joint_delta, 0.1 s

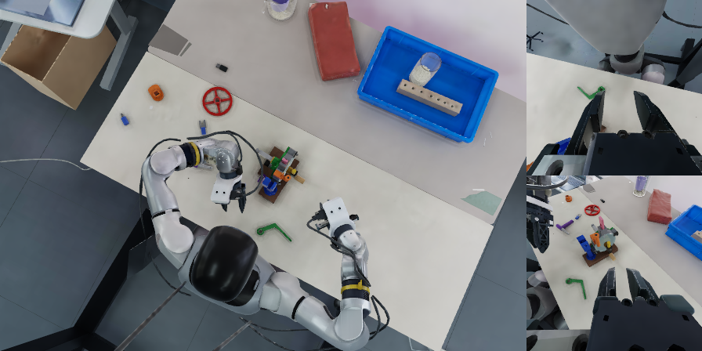R joints -38 -123 43 -34 92 10 27, 250 -157 200, 53 56 -64, 75 -66 3, 15. L joints -81 56 -95 6 -41 -51 -80, 148 63 120, -66 -38 -65, -28 92 -26, 41. Camera 49 -72 1468, 16 7 -98, 40 -91 0

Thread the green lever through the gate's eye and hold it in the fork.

R534540609546462387459501 L446462460477564517551500
